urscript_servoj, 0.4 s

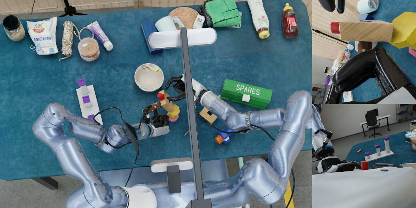R joints 50 -79 21 -106 -33 41 13, 393 -15 160, -12 98 -14, 96 8 -27, 35, tips -7 93 119, -23 120 144, -25 79 89, -39 79 74, -58 82 68. L joints -65 -83 -15 -111 -5 29 -139, 370 40 84, 96 9 -27, -19 -51 -84, 23, tips 3 97 119, 24 116 143, 24 77 86, 39 75 74, 56 75 66. Camera -133 70 1474, 35 -3 -94, -8 -100 0
servoj([0.8700, -1.3812, 0.3649, -1.8493, -0.5737, 0.7087, 0.2296]) # right
rq_move(167) # right
set_thumb([-0.007, 0.093, 0.119]) # right
set_index([-0.023, 0.120, 0.144]) # right
set_middle([-0.025, 0.079, 0.089]) # right
set_ring([-0.039, 0.079, 0.074]) # right
set_little([-0.058, 0.082, 0.068]) # right
servoj([-1.1364, -1.4555, -0.2618, -1.9308, -0.0959, 0.5124, -2.4180]) # left
rq_move(197) # left
set_thumb([0.003, 0.097, 0.119]) # left
set_index([0.024, 0.116, 0.143]) # left
set_middle([0.024, 0.077, 0.086]) # left
set_ring([0.039, 0.075, 0.074]) # left
set_little([0.056, 0.075, 0.066]) # left

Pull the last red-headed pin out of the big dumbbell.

servoj([0.8895, -1.4118, 0.3581, -1.8447, -0.5548, 0.7379, 0.2115]) # right
rq_move(176) # right
rq_move(255) # left
set_thumb([0.003, 0.096, 0.120]) # left
